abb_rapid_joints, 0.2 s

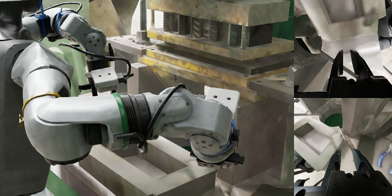R joints 33 -69 -43 -1 43 27 69, 197 -330 99, 59 45 -67, 57 -82 -5, 27. L joints -99 44 -73 -36 -50 74 -42, 202 3 75, 4 -25 -97, -91 38 -13, 18. Camera -273 -755 421, 58 75 -32, 79 -61 0
T_ROB_R: MoveAbsJ [32.7,-68.6,-43.5,-1.4,43.3,27.3,68.7], vmax, fine, tool0;
T_ROB_R: g_MoveTo 27.5;
T_ROB_L: MoveAbsJ [-99.3,43.5,-73.4,-35.6,-50.0,73.8,-41.9], vmax, fine, tool0;
T_ROB_L: g_MoveTo 18.0;

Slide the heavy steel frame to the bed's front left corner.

T_ROB_R: MoveAbsJ [30.2,-68.2,-39.6,1.0,42.3,23.9,69.5], vmax, fine, tool0;
T_ROB_R: g_MoveTo 24.8;
T_ROB_L: MoveAbsJ [-100.6,37.9,-72.4,-33.1,-51.5,76.4,-41.7], vmax, fine, tool0;
T_ROB_L: g_MoveTo 16.3;
